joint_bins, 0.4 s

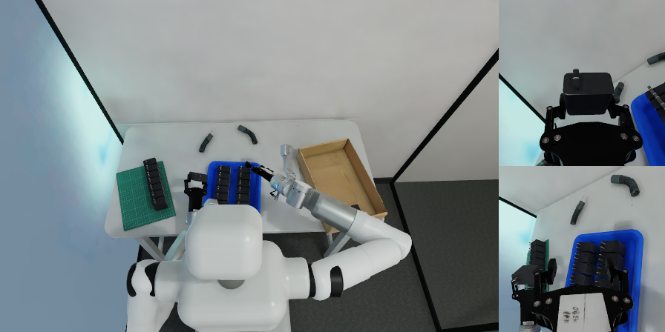R joints 53 61 -65 -127 121 1 -38, 461 -64 217, 72 54 -44, 17 -76 -63, 70. L joints 22 16 21 -111 37 1 31, 433 173 164, 97 1 26, 18 -77 -62, 56. Camera -164 -40 1218, 53 0 -85, 0 -100 0

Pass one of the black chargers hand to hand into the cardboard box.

123 124 129 130 128 118 142 255 96 128 142 143 157 134 120 155
